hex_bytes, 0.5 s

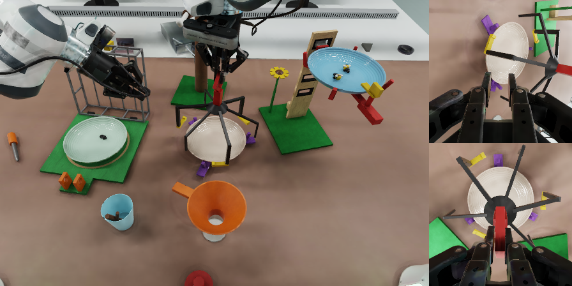R 26 436 598, -2 100 -2, -92 -1 39, 11. L -185 508 608, 68 73 11, 72 -69 7, 20. Camera 728, 2 76 65, 100 -3 0

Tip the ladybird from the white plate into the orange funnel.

7FF8058037FC7FB807FFF800800800800800800C4E
